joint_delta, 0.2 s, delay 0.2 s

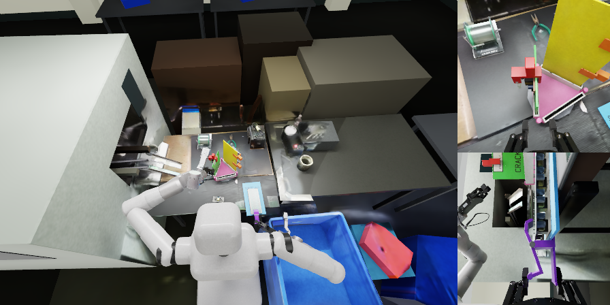R joints -35 54 -28 -84 98 15 66, 184 -206 13, 56 83 0, 2 -1 -100, 36. L joints -77 46 76 -116 -128 33 65, 478 69 218, 62 -25 -74, -33 -94 4, 30. Camera -110 -30 1330, 53 -2 -85, -6 -100 -2

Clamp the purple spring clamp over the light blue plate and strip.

R484516508480517504484526 L500500500500500500500501
